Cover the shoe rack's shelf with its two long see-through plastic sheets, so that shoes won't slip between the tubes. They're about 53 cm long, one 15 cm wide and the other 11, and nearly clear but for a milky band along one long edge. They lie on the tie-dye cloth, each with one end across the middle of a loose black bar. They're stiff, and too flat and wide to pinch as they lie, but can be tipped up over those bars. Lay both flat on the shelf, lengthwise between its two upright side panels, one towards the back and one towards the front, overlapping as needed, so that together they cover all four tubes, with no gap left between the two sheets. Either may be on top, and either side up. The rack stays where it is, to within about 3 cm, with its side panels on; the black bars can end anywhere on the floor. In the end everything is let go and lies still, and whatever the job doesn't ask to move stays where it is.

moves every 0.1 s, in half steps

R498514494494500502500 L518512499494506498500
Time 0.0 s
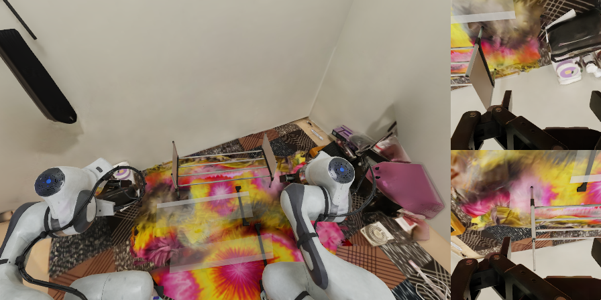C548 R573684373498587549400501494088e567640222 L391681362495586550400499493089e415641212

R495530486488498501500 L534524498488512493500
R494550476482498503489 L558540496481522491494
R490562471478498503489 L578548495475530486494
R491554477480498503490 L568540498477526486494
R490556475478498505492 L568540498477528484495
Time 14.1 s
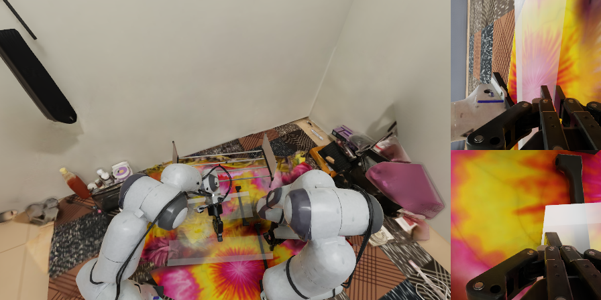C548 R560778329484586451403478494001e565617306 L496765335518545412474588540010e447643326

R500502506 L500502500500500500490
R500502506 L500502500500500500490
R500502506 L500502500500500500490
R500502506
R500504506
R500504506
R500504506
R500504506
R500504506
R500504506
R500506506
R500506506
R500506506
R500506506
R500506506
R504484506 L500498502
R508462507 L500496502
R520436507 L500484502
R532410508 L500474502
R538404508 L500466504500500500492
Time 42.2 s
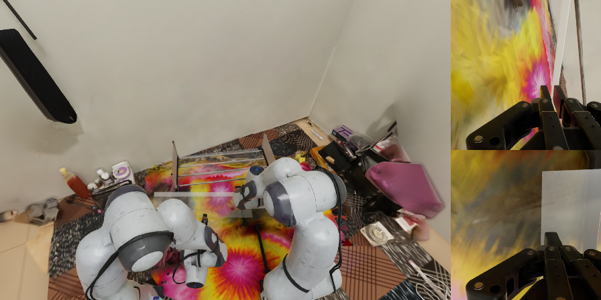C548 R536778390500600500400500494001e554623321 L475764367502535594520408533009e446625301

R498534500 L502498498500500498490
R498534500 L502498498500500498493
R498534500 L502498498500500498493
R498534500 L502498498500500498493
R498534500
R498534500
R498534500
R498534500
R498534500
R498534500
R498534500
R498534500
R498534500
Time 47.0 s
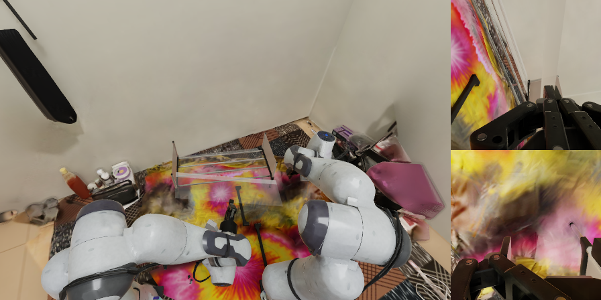C548 R597729404498600509400498497088e570614293 L509723369511515598527404512002e435617284

R524488494498494496500 L489506509501492510498
R521490491498494496500 L489506509501492510498
R517492491498494496500 L489506509501492510498
R517492491498494496500 L491506507501492508498
R517494491498494496500 L494506506502494504498
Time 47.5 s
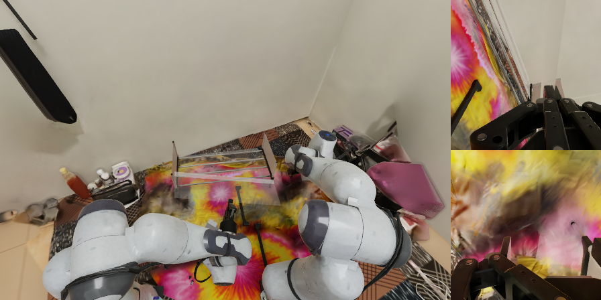C548 R598729404498600509400498496088e570614293 L508724369508515599530405512002e435617284

R517494491498494496500 L498504504
R517494491498496496500
R517494491498496496500
R517494491498496496500
R517494491498496496500
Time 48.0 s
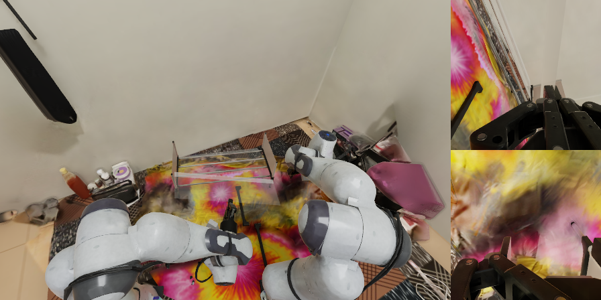C548 R598729404498600509400498496088e570614293 L508724370507515599530405512002e436618285

R517494491498496496500
R515494491498496496500
R512494493498496496500
R506494496
R502494496
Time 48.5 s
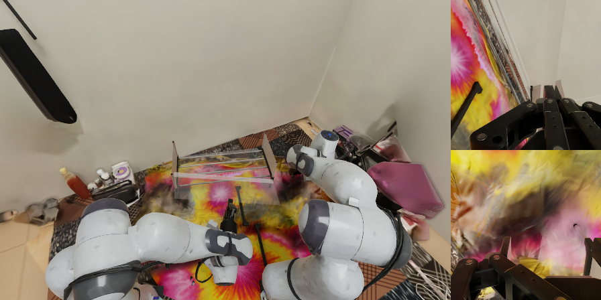C548 R600728403498600508400498495088e571614293 L508724370507514599530405512002e436618285

R500496496
R500496496
R502496496
R502496496
R502496496
R502496496
R502496496
R500496496
R500498498
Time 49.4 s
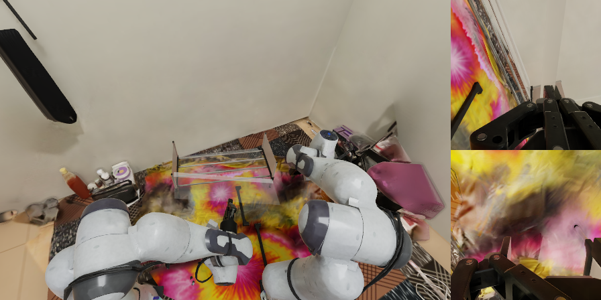C548 R600728403499600508400499494088e570614293 L508724370507514599530405512002e436618285

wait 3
L497502516498498496498
L496504532494498494498
L492508560493498490498
L491512582493500488498
L493512574495502490498
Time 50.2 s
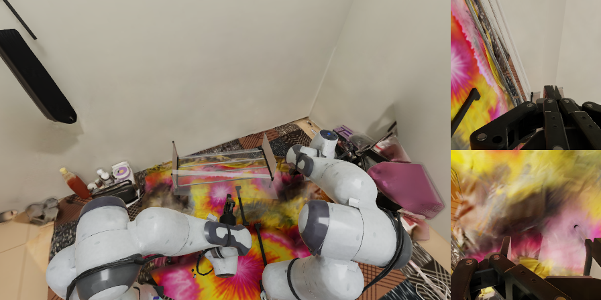C548 R600728403499600508400500494088e570614293 L506723376504516599528405514002e436618287

L495516580497504490498
L499520580499506492498
L501520582501506492498
L498524590501506492498
L498526594503508492498
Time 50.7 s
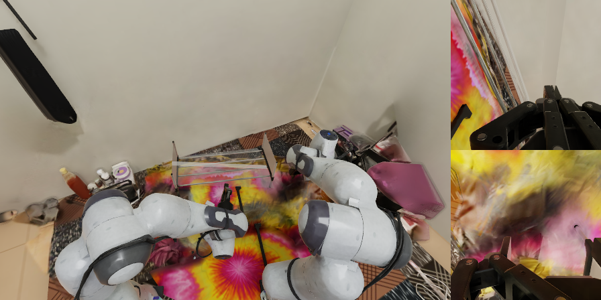C548 R600728403499600508400500494088e570614293 L503725393504514599526404513002e438620295

L500526588501508492498
L500536586503508490498
L503546582503508486498
L506540561503508488498
L505554546505506484498
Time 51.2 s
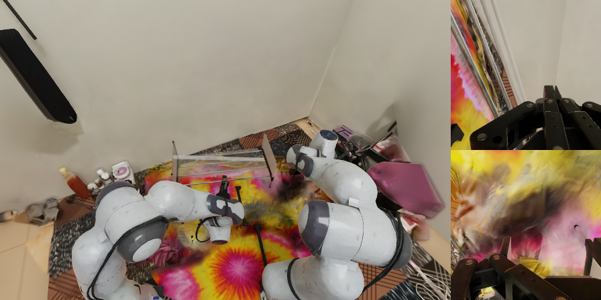C548 R600728403499600508400500494088e570614293 L501731408505512599522403511002e442625305

L508562539507508480498
L508568529509508479498
L509572523508508476498
L509552517505506482498
L511544511505506482498
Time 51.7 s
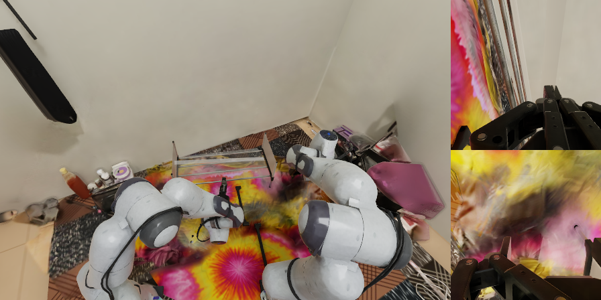C548 R600728403499600508400500494088e570614293 L500743412506508600512401507002e448633314

L512534507505508482498
L510526505505508482498
L510526501505508484498
L510522501503508486498
L510520501503508488498
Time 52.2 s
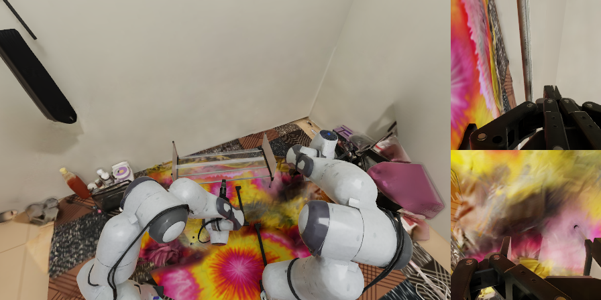C548 R600728403499600508400500494088e570614293 L500749413506506600505400506002e451638318

L512518501503508488498
L510512499503508490498
L510514499503508490498
L510514499503508492498
L512512497503510492498
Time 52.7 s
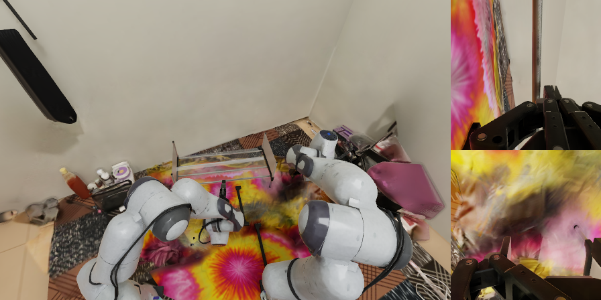C548 R600728403499600508400500494088e570614293 L500751413506505600502400505002e452640320

L512508497502510494498
L510506497502510494498
L510502497502508494498
L510502497502508496498
L510500497502508496498
L510500497502508496498
L510500497502508496498
L510500497502508496498
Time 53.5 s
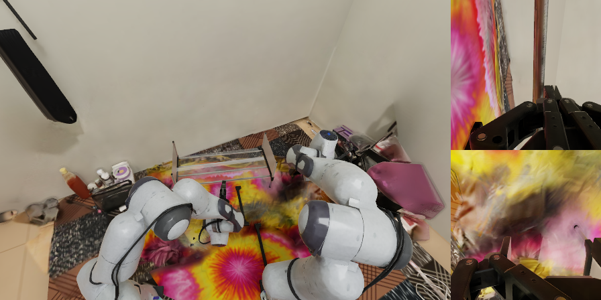C548 R600728403499600508400500494088e570614293 L500752413506505600501400505002e452641320

L510500497502508496498
L508500497502508496498
L506498496502506496498
L502498496
L502496496
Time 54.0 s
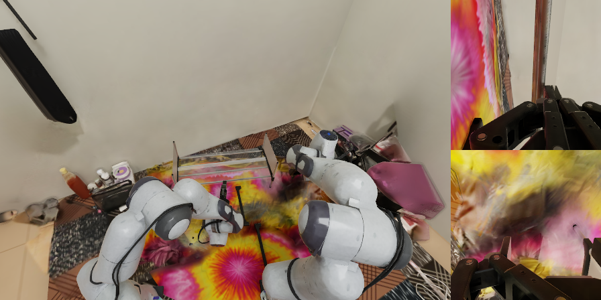C548 R600728403499600508400500494088e570614293 L502752413509504600499400504002e453642321

L500498496
L500498496
L500498496
L500498496
L500498496
L500498496
L500498496
L500498496
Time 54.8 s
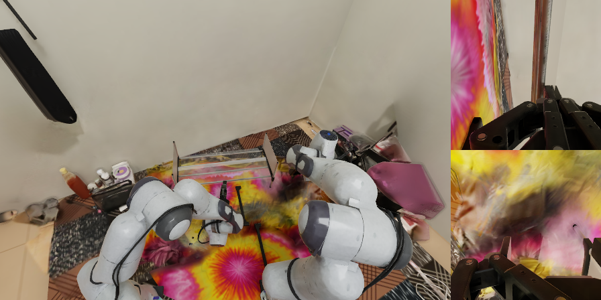C548 R600728403499600508400500494088e570614293 L502752413510503599499400503002e453642321

L500498496
L498498498
L498498498
L498498498
L498496498498500500528
L498496498498500500528
L498496498498500500528
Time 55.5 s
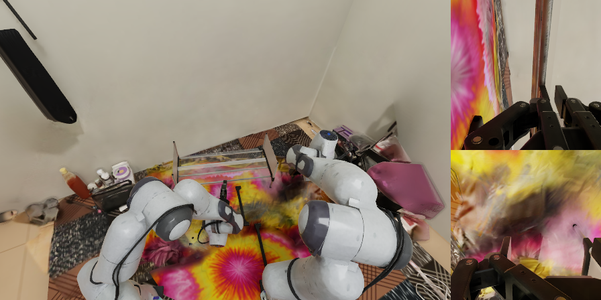C548 R600728403499600508400500494088e570614293 L502752413510503599499400503020e453642320

L496496500498500502516
L496496500
L494496500
L494496500
L496496500
L496496502
L496496502
L496496502
L496496502
L497496486
L500496470
L502484442500498500508
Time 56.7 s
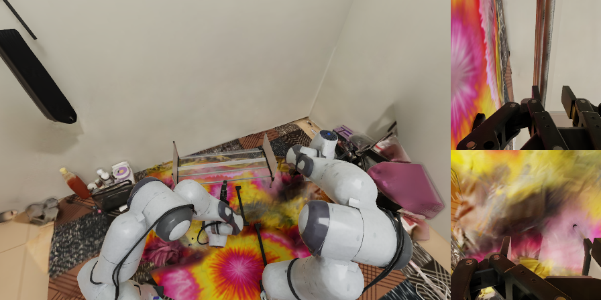C548 R600728403499600508400500494088e570614293 L503753411511504599499400504030e453641320

L503472420500498500508
L499468430500496500508
L491448417500494500534
L486432409500494500533
L482424407500494500540
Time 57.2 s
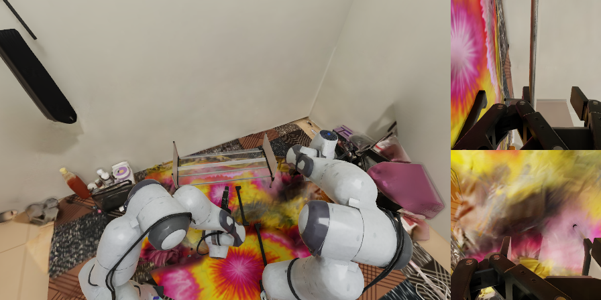C548 R600728403499600508400500494088e570614293 L505749397512504599499400505057e453636313

L484422409502494500537
L482438437502494502526
L482458465502494502514
L481476487502494504500
L482490497500492504500
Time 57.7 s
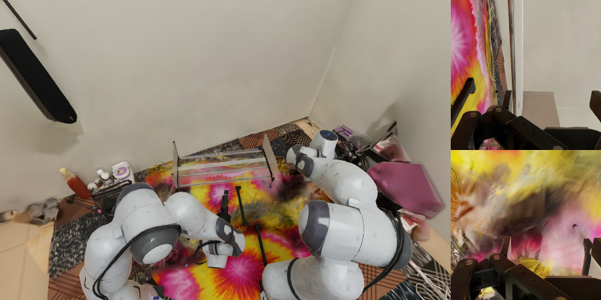C548 R600728403499600508400500494088e570614293 L504741388513504599498400504088e449629305

L486494499500492504500
L488494499500492504500
L488494501500492504500
L488494501500492504500
L488494501500492504500
L488494501500492504500
L488494501500492504500
L492492499500494504500
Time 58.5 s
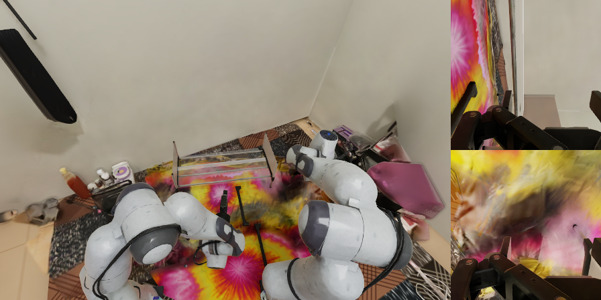C548 R600728403499600508400500494088e570614293 L503741388512504599498400504088e449629305

L498492500
L500492500
L500494500
L500496500
L500496500
L500496500
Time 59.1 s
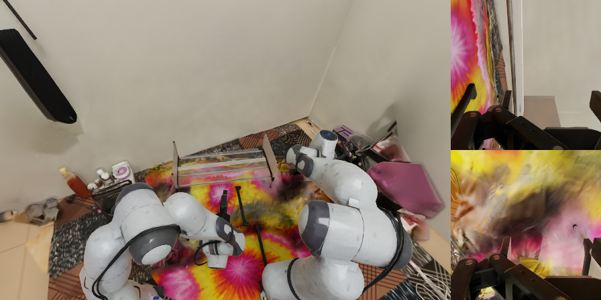C548 R600728403499600508400500494088e570614293 L502740388510504599499400504088e449629305

L500496500
hold
hold
hold
hold
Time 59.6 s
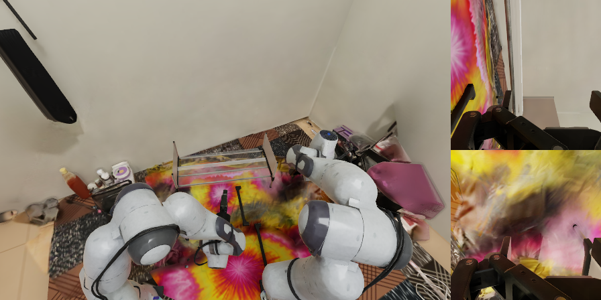C548 R600728403499600508400500494088e570614293 L502740388510504599500400504088e449629305

hold
hold
hold
hold
hold
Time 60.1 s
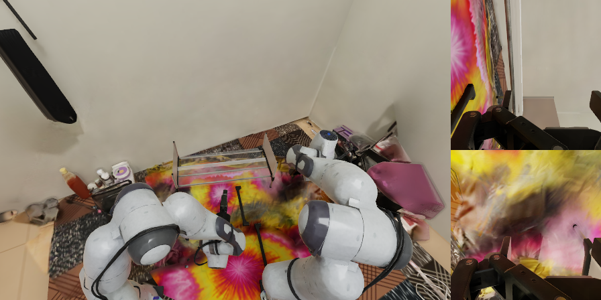C548 R600728403499600508400500494088e570614293 L502740388510504599500400504088e449629305

hold
hold
hold
hold
hold
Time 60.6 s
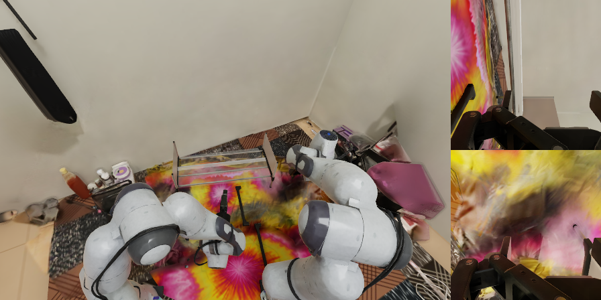C548 R600728403499600508400500494088e570614293 L502740388510504599500400504088e449629305

done
